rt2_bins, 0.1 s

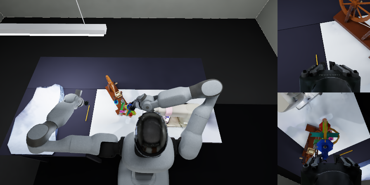R 332 122 349, 32 44 -84, -82 57 -1, 34. L 422 506 196, 39 -3 -92, -17 -98 -4, 12. Camera -170 42 1427, 50 1 -87, 1 -100 0

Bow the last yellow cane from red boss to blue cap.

0 128 128 128 128 128 128 168 130 133 114 127 133 131 223
